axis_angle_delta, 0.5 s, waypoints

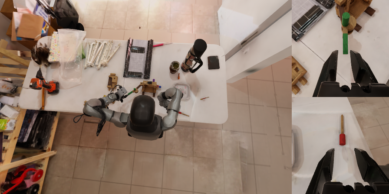R 122 -239 40, -19 -70 -69, -97 24 2, 38. L 203 173 102, 44 -51 -74, -77 -64 -1, 22. Camera -8 -13 1044, 21 3 -98, 12 -99 -1

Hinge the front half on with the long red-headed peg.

right position: -0.6 -3.5 -3.4; rotation: -0.47 -0.61 0.64 0.7; gripper: 3.7
left gripper: 2.4
